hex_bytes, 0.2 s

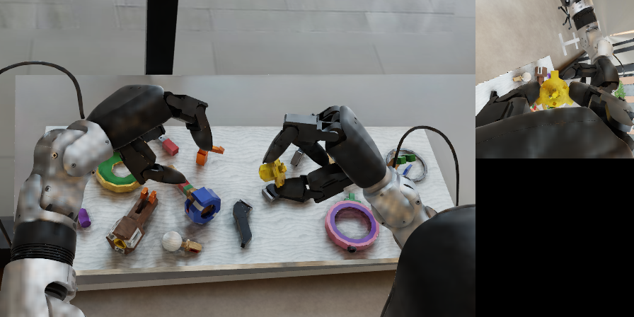R 118 553 426, -87 42 -26, -48 -84 25, 34, tips -21 78 124, -20 120 117, -53 60 56. L 23 575 449, 70 71 -10, 54 -44 72, 37, tips 3 61 128, 3 105 132, 42 40 58. Camera 780, 11 78 62, 99 -14 0

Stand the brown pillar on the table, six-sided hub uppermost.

7F886B749646830805FFF8008008008008008008008008007DA83A820769673781A54800800800800800800800800800
